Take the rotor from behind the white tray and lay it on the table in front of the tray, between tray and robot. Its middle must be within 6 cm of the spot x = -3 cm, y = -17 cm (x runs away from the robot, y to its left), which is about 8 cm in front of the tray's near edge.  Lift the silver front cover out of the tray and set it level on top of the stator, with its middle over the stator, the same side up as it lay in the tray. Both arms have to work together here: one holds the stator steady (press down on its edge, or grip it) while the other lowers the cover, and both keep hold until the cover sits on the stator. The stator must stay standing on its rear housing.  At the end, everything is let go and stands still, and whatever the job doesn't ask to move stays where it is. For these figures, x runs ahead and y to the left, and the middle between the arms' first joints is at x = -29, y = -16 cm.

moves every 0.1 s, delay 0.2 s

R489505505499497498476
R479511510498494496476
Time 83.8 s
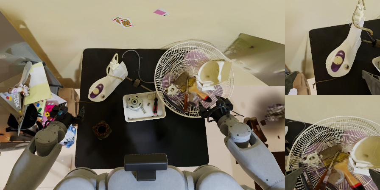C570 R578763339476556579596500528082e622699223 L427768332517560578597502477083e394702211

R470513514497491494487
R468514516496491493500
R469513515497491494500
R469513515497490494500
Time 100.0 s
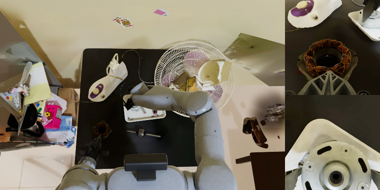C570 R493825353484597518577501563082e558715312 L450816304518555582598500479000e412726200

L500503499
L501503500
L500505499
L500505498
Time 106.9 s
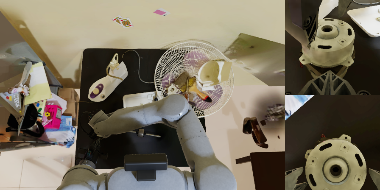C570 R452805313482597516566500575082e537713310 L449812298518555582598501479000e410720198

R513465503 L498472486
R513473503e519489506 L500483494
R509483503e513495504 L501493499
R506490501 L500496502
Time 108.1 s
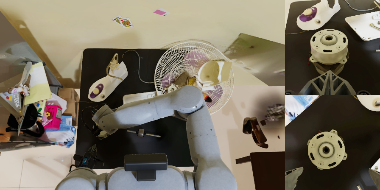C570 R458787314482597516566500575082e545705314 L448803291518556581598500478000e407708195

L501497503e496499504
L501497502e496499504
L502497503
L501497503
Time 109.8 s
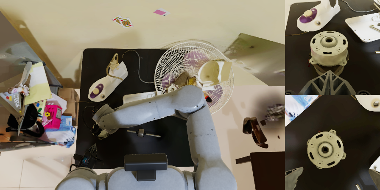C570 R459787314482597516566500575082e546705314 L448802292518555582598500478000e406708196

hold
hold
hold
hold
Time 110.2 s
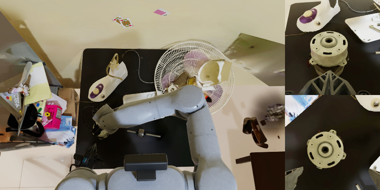C570 R459787314482597516566500575082e546705314 L448802292518555582598500478000e406708196

hold
hold
hold
hold
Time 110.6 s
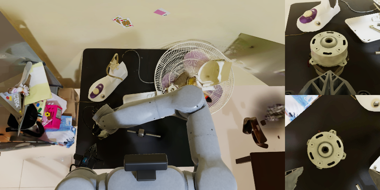C570 R459787314482597516566500575082e546705314 L448802292518555582598500478000e406708196

done
